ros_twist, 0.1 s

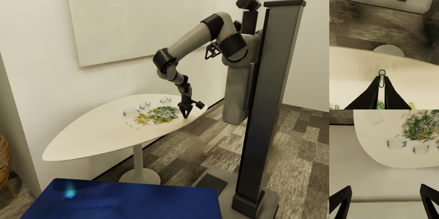R 275 -243 360, 57 1 -82, -3 100 -1, 90. L 274 17 38, 0 0 -100, -12 99 0, 7. Camera -319 979 540, 57 -73 -38, -79 -62 0

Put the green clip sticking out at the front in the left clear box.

right_twist: {linear: {x: 0.000, y: 0.000, z: 0.000}, angular: {x: 0.00, y: 0.00, z: 0.00}}
right_gripper: {position: 0.090}
left_twist: {linear: {x: 0.024, y: 0.007, z: 0.015}, angular: {x: -0.02, y: -0.03, z: 0.04}}
left_gripper: {position: 0.006}
